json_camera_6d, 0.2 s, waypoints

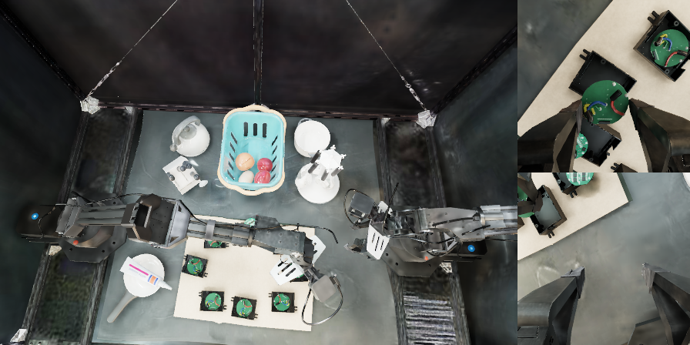R 248 173 838, -50 32 81, 44 -71 55, 55. L 104 260 851, 10 51 85, -80 56 -24, 42. Camera 959, 1 -34 -94
{"right": {"position": [0.248, 0.173, 0.838], "rotation": [-0.749, -0.628, -0.212, 0.440, -0.710, 0.549], "gripper": 0.055}, "left": {"position": [0.104, 0.260, 0.851], "rotation": [0.598, 0.653, -0.465, -0.795, 0.555, -0.243], "gripper": 0.042}}

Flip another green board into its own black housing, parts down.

{"right": {"position": [0.251, 0.173, 0.840], "rotation": [-0.779, -0.600, -0.180, 0.448, -0.735, 0.509], "gripper": 0.054}, "left": {"position": [0.109, 0.264, 0.845], "rotation": [0.586, 0.663, -0.467, -0.805, 0.540, -0.244], "gripper": 0.031}}
